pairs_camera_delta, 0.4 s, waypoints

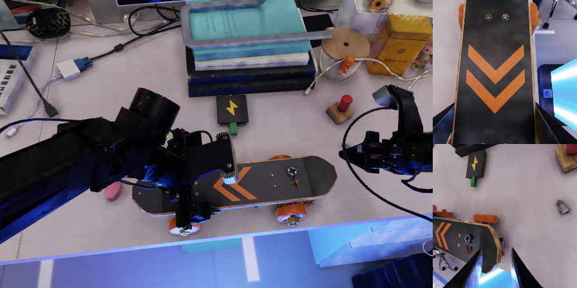R 224 19 552, -54 5 84, 84 9 54, 29. L -8 75 574, 61 33 72, 11 86 -49, 80. Camera 605, 0 -49 -87

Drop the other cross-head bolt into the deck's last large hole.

R: position x=+24 y=-13 z=+0 rotation rx=+25.0 ry=+0.6 rz=-24.6 grip=+1 | L: position x=-1 y=+1 z=+3 rotation rx=-0.4 ry=-0.5 rz=-0.4 grip=-41
